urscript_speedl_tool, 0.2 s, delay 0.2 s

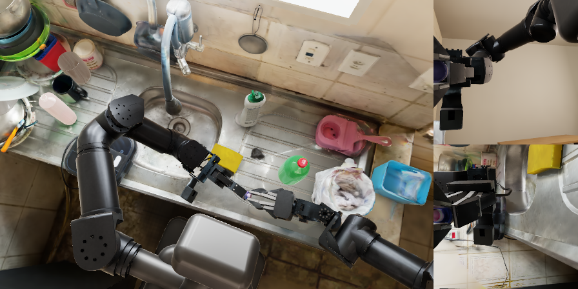R 105 1001 109, -90 34 28, -30 0 -96, 17. L 74 1012 122, 74 -32 -59, 33 94 -10, 24. Camera 1201, -1 96 26, 100 1 0

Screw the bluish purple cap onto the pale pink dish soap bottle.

speedl(in_tool([0.000, 0.000, 0.000, 0.00, 0.00, 0.00]), a=5) # right
rq_move(255) # right
speedl(in_tool([0.000, 0.000, 0.000, 0.00, 0.00, 0.00]), a=5) # left
rq_move(114) # left
